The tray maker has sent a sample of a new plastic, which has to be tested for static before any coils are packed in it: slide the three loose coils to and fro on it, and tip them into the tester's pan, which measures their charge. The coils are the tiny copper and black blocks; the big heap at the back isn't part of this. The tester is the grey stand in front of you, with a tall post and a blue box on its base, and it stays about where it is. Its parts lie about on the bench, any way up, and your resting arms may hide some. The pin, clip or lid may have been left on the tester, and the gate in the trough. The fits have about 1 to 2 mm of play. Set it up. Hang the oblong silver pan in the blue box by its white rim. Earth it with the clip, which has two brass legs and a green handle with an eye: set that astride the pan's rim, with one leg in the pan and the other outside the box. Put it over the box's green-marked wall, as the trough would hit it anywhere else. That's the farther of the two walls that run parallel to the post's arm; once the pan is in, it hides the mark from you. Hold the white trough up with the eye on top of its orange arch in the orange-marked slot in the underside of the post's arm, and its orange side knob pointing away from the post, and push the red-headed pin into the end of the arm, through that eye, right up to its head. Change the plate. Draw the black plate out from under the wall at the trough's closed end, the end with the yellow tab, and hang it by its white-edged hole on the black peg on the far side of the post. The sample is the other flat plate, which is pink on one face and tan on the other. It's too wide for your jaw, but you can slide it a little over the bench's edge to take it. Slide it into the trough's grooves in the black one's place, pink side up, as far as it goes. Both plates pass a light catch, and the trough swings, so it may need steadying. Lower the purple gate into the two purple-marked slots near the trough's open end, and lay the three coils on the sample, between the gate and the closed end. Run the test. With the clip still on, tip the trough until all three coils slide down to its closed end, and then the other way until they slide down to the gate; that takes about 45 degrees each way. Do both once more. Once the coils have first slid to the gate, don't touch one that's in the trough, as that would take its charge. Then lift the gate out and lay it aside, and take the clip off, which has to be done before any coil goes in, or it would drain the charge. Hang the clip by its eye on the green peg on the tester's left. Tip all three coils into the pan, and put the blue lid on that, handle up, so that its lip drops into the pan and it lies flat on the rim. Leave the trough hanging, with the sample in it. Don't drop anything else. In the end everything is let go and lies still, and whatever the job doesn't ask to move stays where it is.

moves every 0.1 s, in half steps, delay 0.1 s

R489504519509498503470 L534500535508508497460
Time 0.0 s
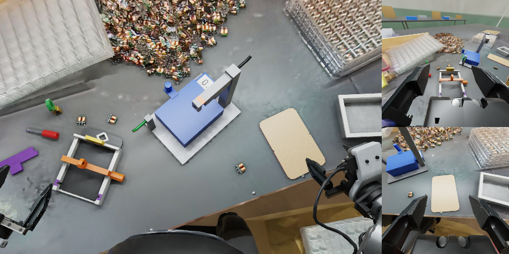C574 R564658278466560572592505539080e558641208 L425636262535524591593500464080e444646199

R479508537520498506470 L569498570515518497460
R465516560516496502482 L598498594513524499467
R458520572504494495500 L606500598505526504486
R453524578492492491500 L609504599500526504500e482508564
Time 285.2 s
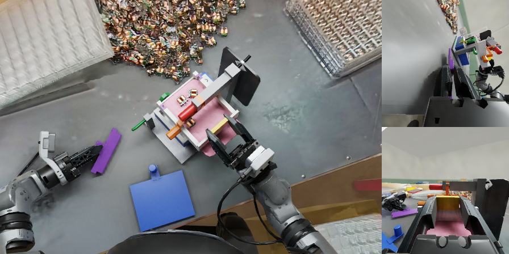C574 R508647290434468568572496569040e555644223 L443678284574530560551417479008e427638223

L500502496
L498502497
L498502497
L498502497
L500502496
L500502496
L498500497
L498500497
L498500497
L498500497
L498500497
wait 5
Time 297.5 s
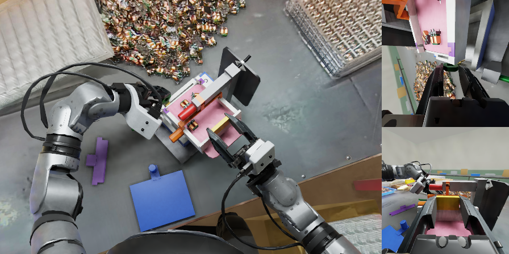C574 R508645290431485571572497569040e564638221 L482662311567568531449572452027e440632254

L501500502500500500473
hold
L501490502
L500480500
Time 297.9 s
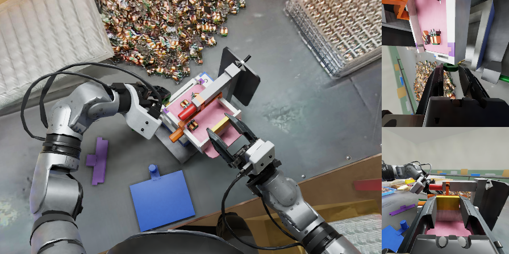C574 R508645290431485571572497569040e564638221 L482662311567568531449572453027e440632254

L501468502
L502458503
L500456507
L498452511504498495490
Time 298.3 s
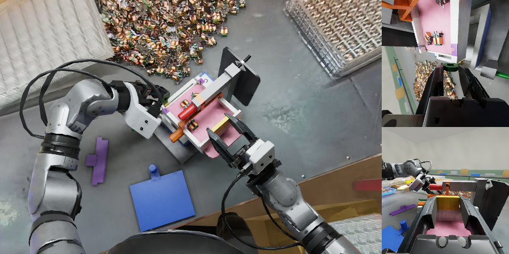C574 R508645290431485571572497569040e564638221 L481660310565570530447570452027e440631254

L484456515504498495490
L467460519
L474472515
L485484507
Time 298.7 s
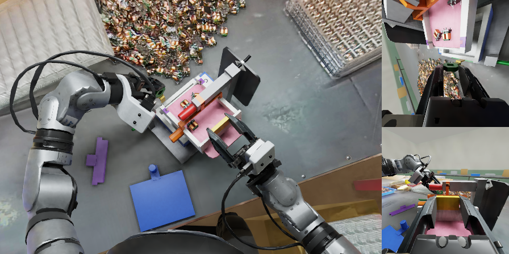C574 R508645290431485571572497569040e564638221 L478654312566569530448571452027e439629255

L498488504
L499486506
L497488507
L497488507
L497488507
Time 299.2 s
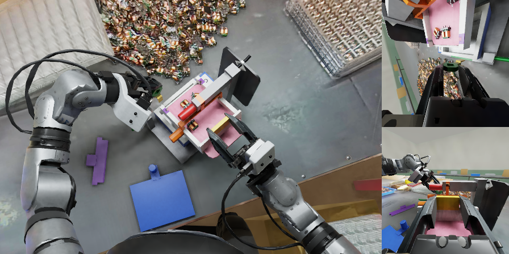C574 R508645290431485571572497569040e564638221 L478654312566569530448571452027e439628255

L500486507
L500486507
L499488506
L499488506
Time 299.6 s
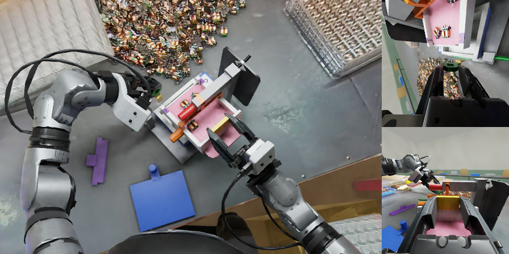C574 R508645290431485571572497569040e564638221 L477654312566569530448571452027e438628255

L500488504
L500490504
L500490504
L500490504
L500490504
L500492504
L500492504
L500492504
L500490504
L500490504
L500492504
L500490504
L500492504
L500492504
L497442502502496492490
L494394499503494486490
L492358491500486478490
L491356482494480475490
L481392467479464475490
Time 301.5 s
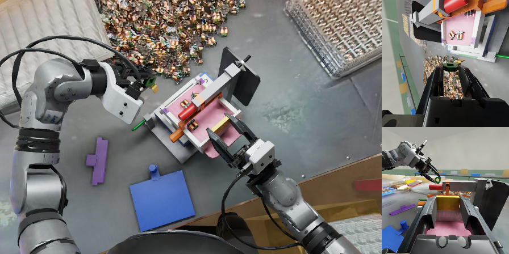C574 R508645290431485571572497569040e564638221 L475638312568565534455574449027e435626254

L471430455464454478490
L464464447458448482490
L464476447458448482490e453480452
L462494448455446486490e454472451
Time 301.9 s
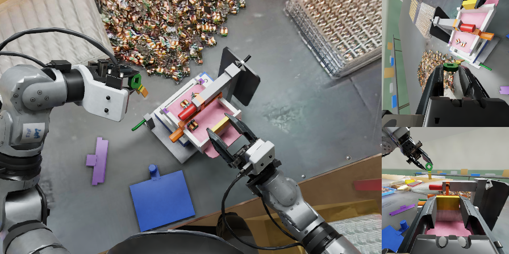C574 R508645290431485571572497569040e564638221 L470628304565565539479565427027e428625248

L463504450455446489490
L467526452453448494490
L464542454452448500490
L464576459451452512490
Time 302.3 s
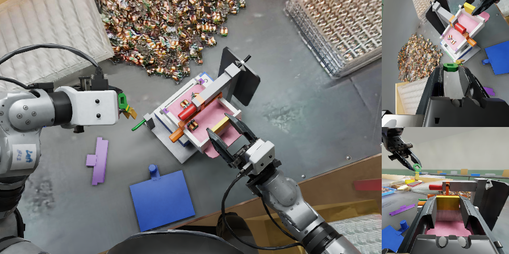C574 R508645290431485571572497569040e564638221 L464630295556573538506543410027e422620241

L466606462449456524490e492482495
L466630465446460530490e502490511
L464638466446460535490
L471620469453468528490
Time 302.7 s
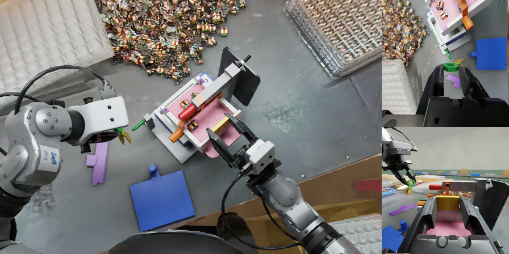C574 R508645290431485571572497569040e564638221 L460647289539589524524516404027e421618241

L469598477465472527490
L484556501480482517490
L503526519494488509490
L510508527500492504490
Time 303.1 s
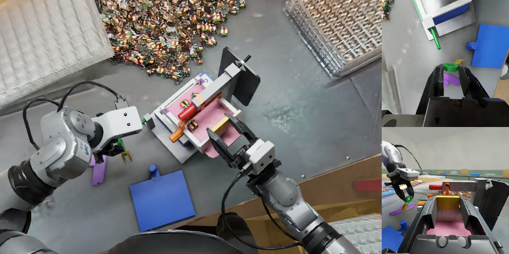C574 R508645290431485571572497569040e564638221 L458662285526596509534500406027e425621245

L508506523502494503490
L499502517503494505490
L493500512503496505490
L490498511505496504490
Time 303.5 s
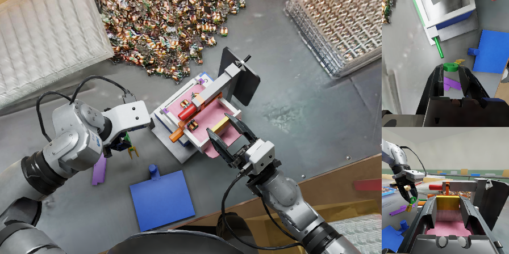C574 R508645290431485571572497569040e564638221 L461663287525596508535499406027e428622249

L492498510504496502490
L492498510504496502490
L492498510504496502490
L494498509504496502490
